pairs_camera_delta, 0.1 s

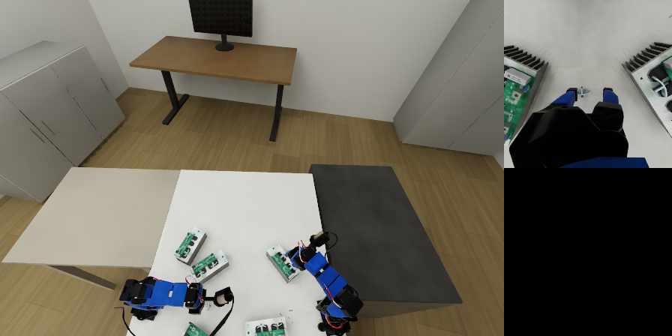R 140 324 733, -12 54 83, 58 72 -38, 31. L -170 446 697, -2 64 77, 3 -77 64, 35. Camera 876, 1 -64 -77

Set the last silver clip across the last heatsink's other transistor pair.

R: position x=+0 y=+0 z=+0 rotation rx=+0.0 ry=+0.1 rz=+0.0 | L: position x=+5 y=+10 z=-2 rotation rx=+0.0 ry=-0.7 rz=-0.4 grip=+1
